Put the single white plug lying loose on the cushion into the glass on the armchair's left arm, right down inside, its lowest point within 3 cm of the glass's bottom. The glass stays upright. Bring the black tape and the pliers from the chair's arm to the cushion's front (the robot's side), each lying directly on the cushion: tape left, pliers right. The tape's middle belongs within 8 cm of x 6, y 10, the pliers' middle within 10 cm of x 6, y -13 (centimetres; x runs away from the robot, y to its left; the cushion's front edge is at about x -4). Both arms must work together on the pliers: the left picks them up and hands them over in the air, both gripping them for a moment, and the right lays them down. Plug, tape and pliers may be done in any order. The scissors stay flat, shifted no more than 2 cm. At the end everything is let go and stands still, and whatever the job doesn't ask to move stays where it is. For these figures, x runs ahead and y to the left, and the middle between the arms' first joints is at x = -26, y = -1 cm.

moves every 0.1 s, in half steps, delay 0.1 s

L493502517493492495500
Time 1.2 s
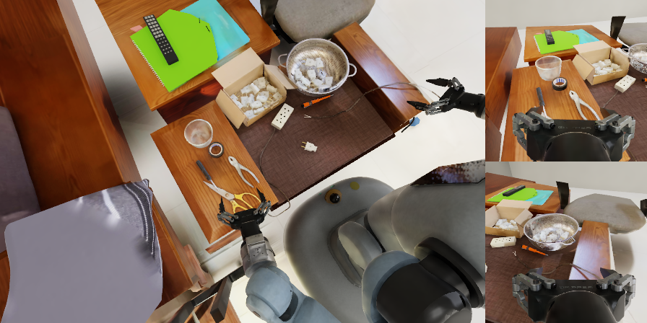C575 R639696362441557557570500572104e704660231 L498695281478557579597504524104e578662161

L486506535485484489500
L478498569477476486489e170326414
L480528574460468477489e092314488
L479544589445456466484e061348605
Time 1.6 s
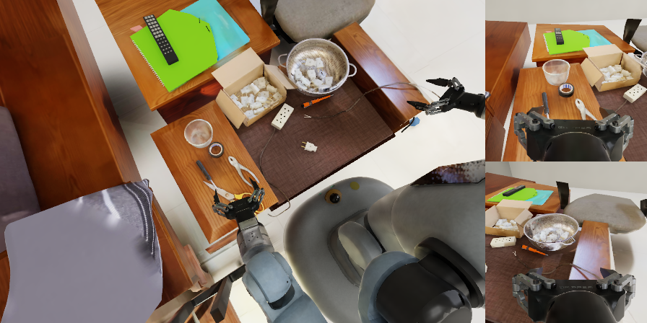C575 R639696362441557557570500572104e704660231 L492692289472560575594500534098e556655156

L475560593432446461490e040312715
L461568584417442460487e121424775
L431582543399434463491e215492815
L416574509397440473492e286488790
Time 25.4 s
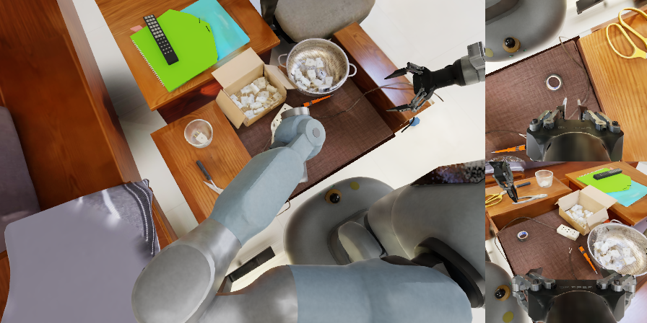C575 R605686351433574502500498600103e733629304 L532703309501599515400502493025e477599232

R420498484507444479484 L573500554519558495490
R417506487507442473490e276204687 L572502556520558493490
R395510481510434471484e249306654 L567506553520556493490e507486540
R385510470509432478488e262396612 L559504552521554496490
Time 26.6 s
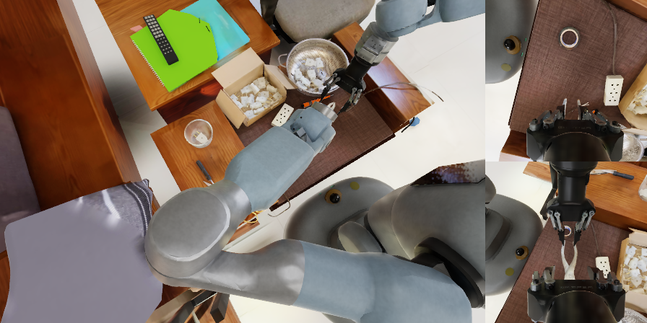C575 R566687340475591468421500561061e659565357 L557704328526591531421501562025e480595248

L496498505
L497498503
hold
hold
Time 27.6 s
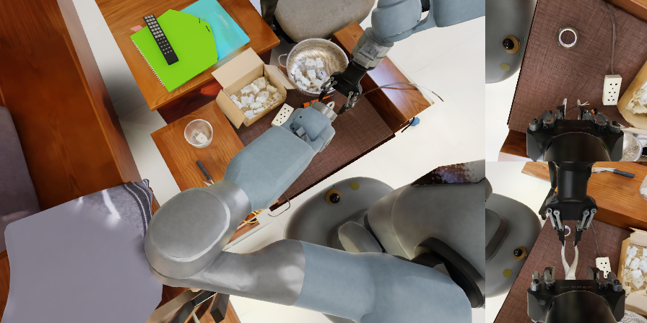C575 R565691339475591468421500561060e656568359 L557704328525591532421501562025e480594248

R486546481500500500490
R487542484500500500495
R494524489500500500460
R498510495500500500460
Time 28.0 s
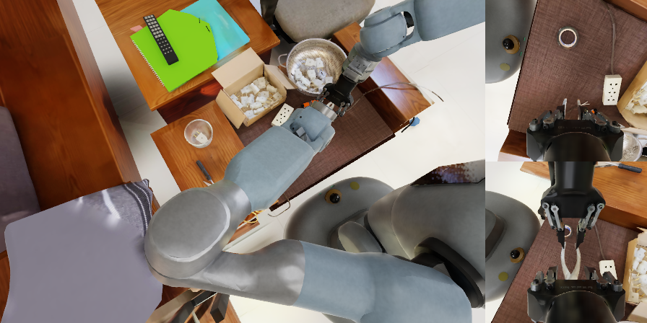C575 R562700336475591467421501561039e651573361 L557704328525591532421501562025e480594248

R500500500500500500462
R498500499499500502477 L503500497
R498500499499500502477 L503500497
R498500499500500500477
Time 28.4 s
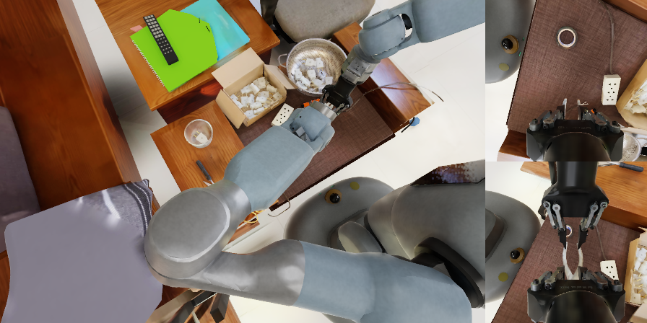C575 R562700336475591467421501561024e651573361 L556704329525591532421500562025e480594248

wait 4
L502500501500500500524
L502500501500500500524
L502500501500500500521
L496502500499500502506
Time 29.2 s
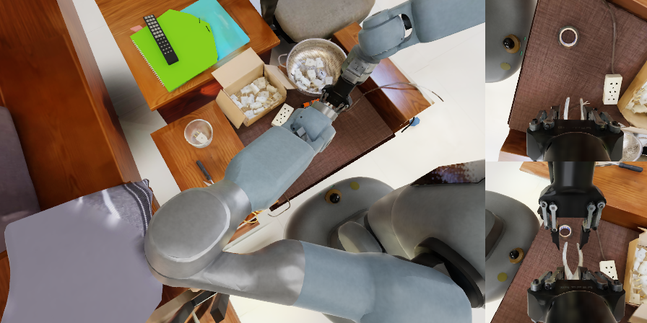C575 R562700336475591468421500561024e651573361 L557703329526591532421501562044e480594248

L496502500
L497502503
L497500503
hold
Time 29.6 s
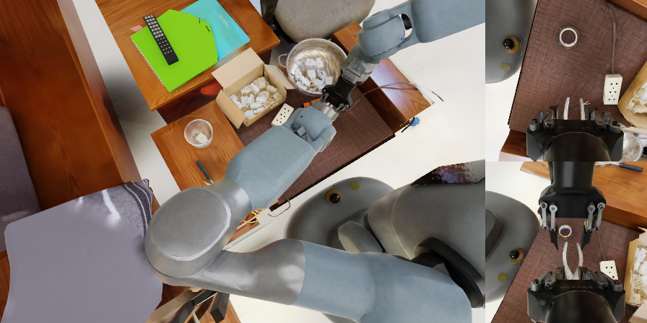C575 R562700336475591467421500561024e651574361 L557704329525591531421501562047e480594247

R517514501496502505490 L490476492
R532530500492506510490 L485450483
R561556499484510513490 L473424472
R575570492478512517490 L463412459e504438406
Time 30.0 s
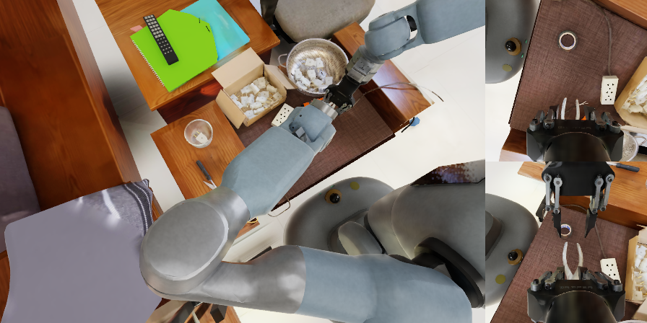C575 R565704337469588465423498564024e657577362 L554698326525592531421501562047e480591241

R588580495477516519490 L444426451e507448384
R587580493477516519490 L430444445
R587580493477516519490 L439468449
R584580500477516519490e580588490 L454478464
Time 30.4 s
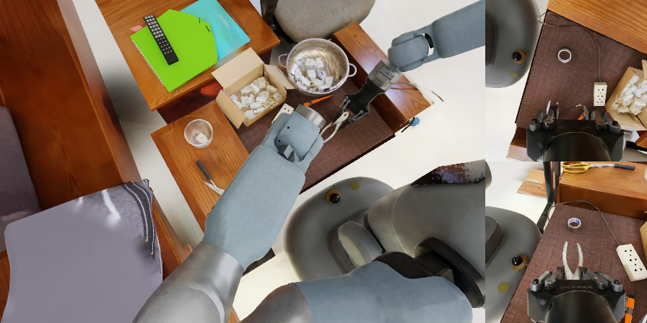C575 R581718336453576456430498571024e675592364 L543685316525592531421501562047e480585221

R566576503484512513490e551576493 L476490479
R542570504491508507490 L492496494
R514550502496504505490 Le512462507
R508542501 Le515450511
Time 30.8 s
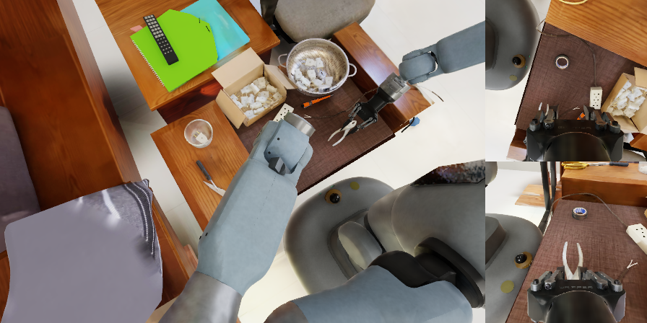C575 R592732336443567452435500576024e683605363 L539683312525591532421501562047e482584212

R500528500 L496500498
R500522500
R500512500500498500525 Le510470506
R501504498500498500525 Le512468507
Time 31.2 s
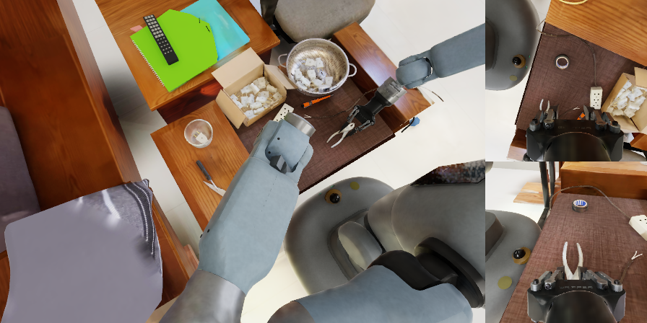C575 R593738336443567452436500577025e681609364 L539683312525591531421501562047e483579213

R500500500500500500522 L496498498
R501500498500500500507
hold
hold
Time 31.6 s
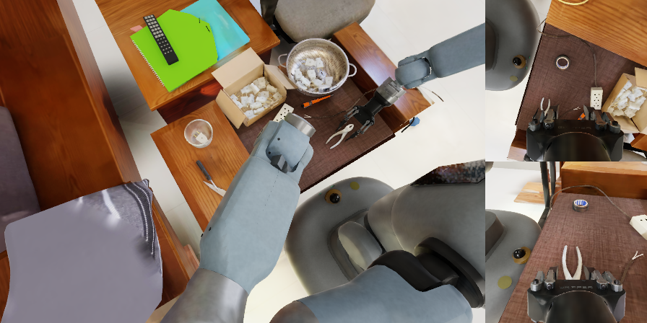C575 R592738336443567452435500576048e681609364 L538683312525592531421500562047e484576214

hold
hold
hold
hold
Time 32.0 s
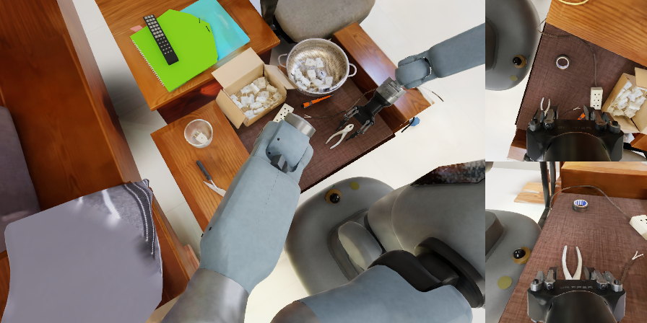C575 R592738336443567452435500576048e682609364 L538683312525592531421500562047e484576214

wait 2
R502474501
R504446502
R513416510
R526402515
R536404523
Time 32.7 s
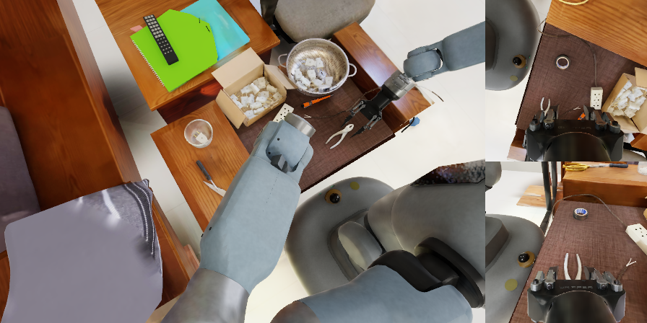C575 R595726337444567452435500576048e689602361 L538683312525592531421500562047e484576214

R540410525
R532430522e568480456
R521446517e554492464
R508472507
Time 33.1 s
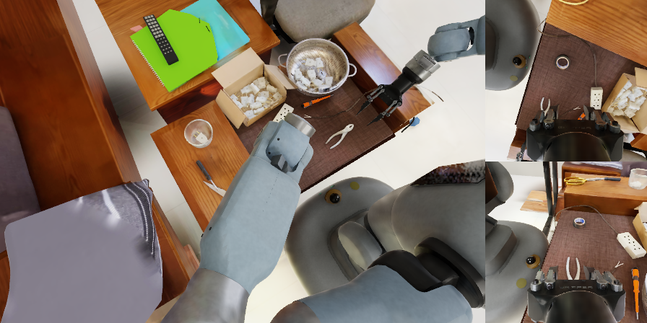C575 R603710342444567452435500576048e702595353 L538683312525592531421500562047e484576214

R500490504
hold
hold
hold
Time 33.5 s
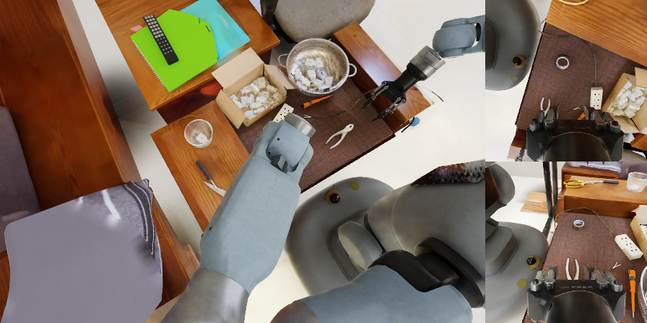C575 R603708343443567452435500576048e705594351 L538683312525592531421500562047e484576214

hold
hold
hold
hold
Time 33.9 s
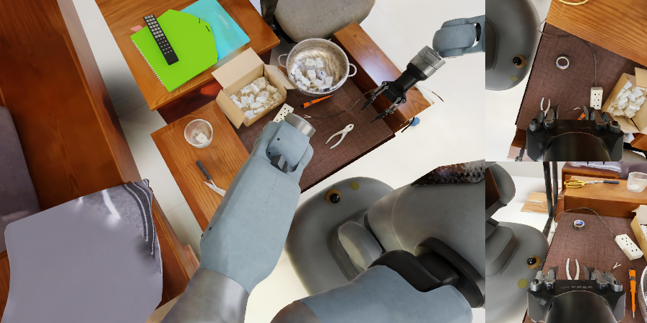C575 R603708342443567452435500576048e705594351 L538683312525592531421500562047e484576214

hold
hold
hold
hold
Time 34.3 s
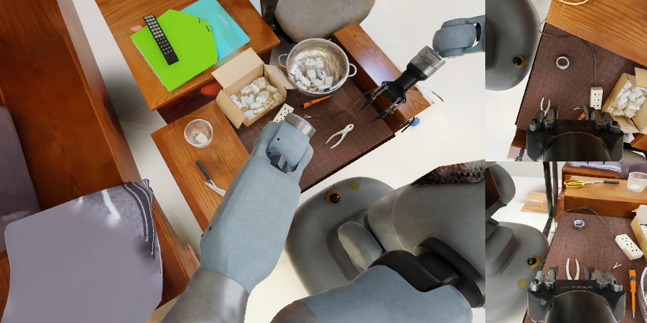C575 R603708342443567452435500576048e705594351 L538683312525592531421500562047e484576214

hold
